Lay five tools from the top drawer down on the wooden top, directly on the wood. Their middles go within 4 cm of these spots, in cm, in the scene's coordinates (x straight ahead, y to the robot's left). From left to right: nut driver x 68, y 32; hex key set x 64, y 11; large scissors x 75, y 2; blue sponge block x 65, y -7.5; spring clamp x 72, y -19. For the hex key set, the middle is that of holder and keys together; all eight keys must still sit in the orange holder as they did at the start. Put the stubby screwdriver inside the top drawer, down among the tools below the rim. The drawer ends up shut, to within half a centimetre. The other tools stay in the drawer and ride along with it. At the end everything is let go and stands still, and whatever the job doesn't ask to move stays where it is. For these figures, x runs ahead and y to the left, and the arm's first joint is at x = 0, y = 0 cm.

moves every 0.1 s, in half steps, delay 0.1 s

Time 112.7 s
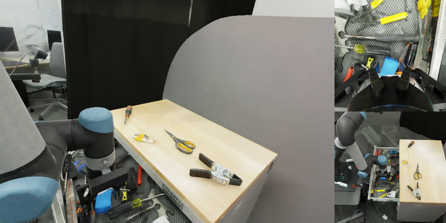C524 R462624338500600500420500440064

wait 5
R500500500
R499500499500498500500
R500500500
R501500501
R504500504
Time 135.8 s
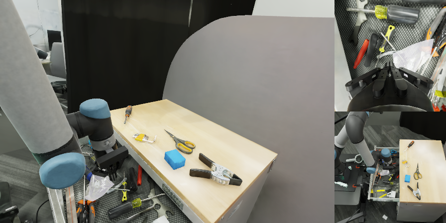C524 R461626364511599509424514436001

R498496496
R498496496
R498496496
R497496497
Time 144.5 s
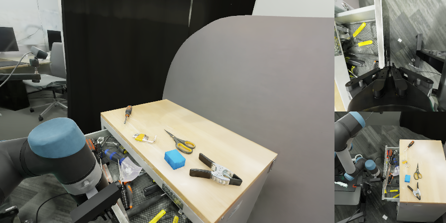C524 R471617324522596518427529438001

R528500525511500488499
R530498524508500488499
R525498523508500491499
R525498523508498491499
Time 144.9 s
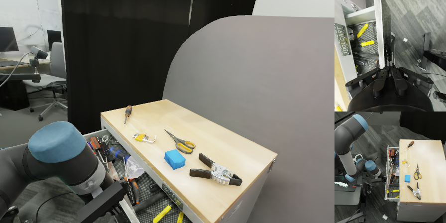C524 R476617328529593523429537440001

R525500523509500490499
R528500525509500487499
R528500525509500487499
R530500527509498490499
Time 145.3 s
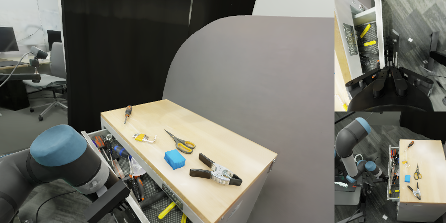C524 R480617332535590528431544442001

R530498527509498490499
R524498521508500491499
R524498521507500493499
R524500521507500493499
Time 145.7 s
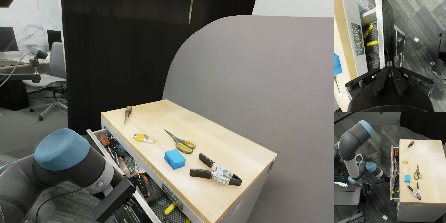C524 R484616335539586532434551444001

R528500525507500493499
R525500523507500493499
R522498523505500494499
R519498520504498496499
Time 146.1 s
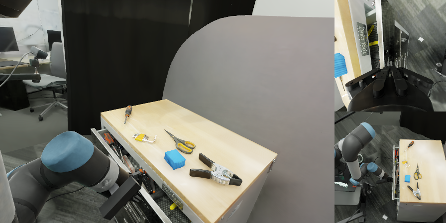C524 R489616339543583535436555446001

R518498519504500496499
R518500516
R516500515504500496499
R513500512
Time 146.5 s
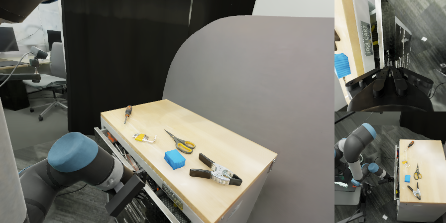C524 R492616341544582536437557447001

R511500512
R509500511
R509500511
R508500510
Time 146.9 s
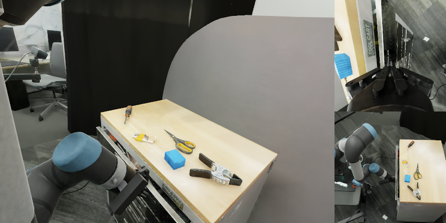C524 R493616343545581537438558448001

R508500510
R508500510
R506500508
R506500508
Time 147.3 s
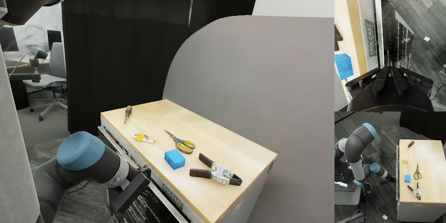C524 R495616344545581537438558448001

R505498507
R506498508
R505498507
R506498508
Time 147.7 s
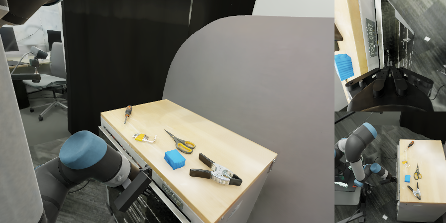C524 R495616344545581537438558448001

R505500507
R506500508
R505498507
R505498507
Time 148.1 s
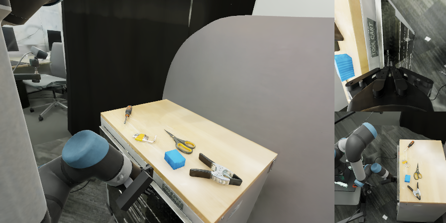C524 R496616345545581537438558448001

R505498507
R506500508
R505500507
R502500504
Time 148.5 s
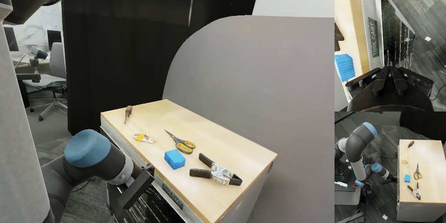C524 R497616346545581537438558448001

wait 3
R502500504
R502500504
R502500504
R502500504
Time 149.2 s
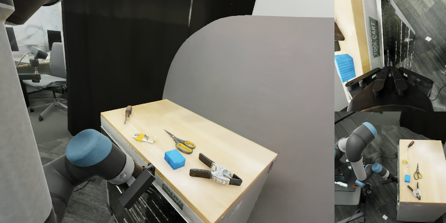C524 R497616346545581537438558448001

R502500504
R502500504
R502500504
R502500504
hold
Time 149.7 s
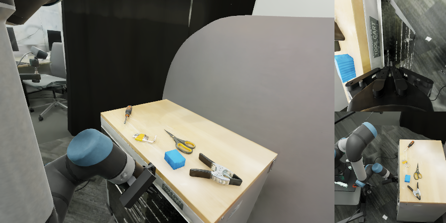C524 R498616346545581537438558448001

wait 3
R484482488
R466464475
R448430459500500500540
R444408455501500499540
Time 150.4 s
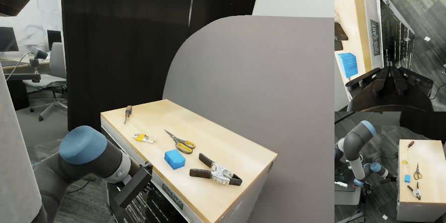C524 R493611343545581537438558448003

R447400455500500497540
R454410458499500499540
R473446476500500500540
R489476488500500500540
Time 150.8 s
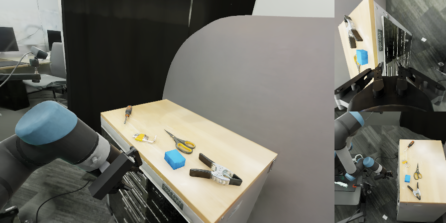C524 R484595336545581537438559447049

R499500499500500500536
R500502497500500500524
R499502499500500500513
hold
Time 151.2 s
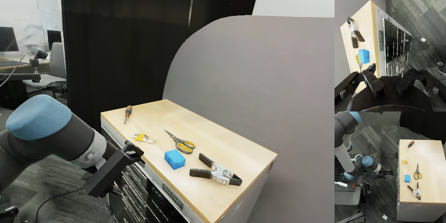C524 R484595336546581538439559448085

hold
hold
hold
hold
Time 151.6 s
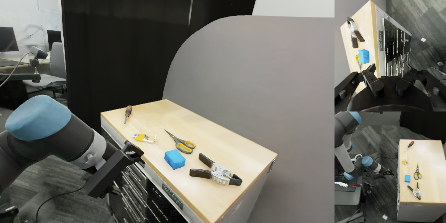C524 R484595336546581537439559447085

hold
hold
hold
hold
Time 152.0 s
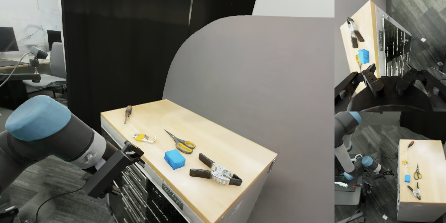C524 R484595336546581537439559447085

hold
hold
hold
hold
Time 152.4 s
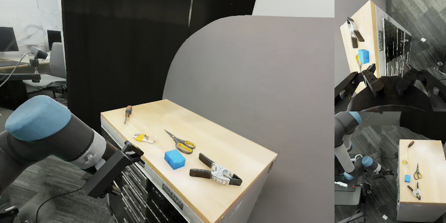C524 R484595336546581537439559447085

hold
hold
hold
hold
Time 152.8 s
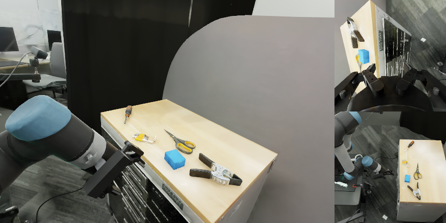C524 R484595336546581537439559447085

done
